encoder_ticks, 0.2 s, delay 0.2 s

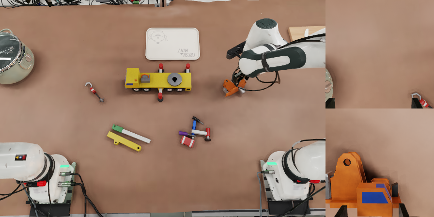R joints 13 7 8 -142 -2 141 -9, 405 -373 79, -13 -5 -99, 52 -86 -2, 63. L joints 1 10 -5 -91 3 102 7, 621 510 371, 1 3 -100, -20 -98 -3, 89. Camera -86 10 1033, 35 1 -94, -1 -100 -1
2191,2124,2136,431,2026,3647,1943,63,2061,2164,1994,1011,2085,3208,2133,89

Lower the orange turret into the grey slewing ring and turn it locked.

2193,2153,2134,426,2014,3688,1963,63,2061,2164,1994,1011,2085,3208,2133,89
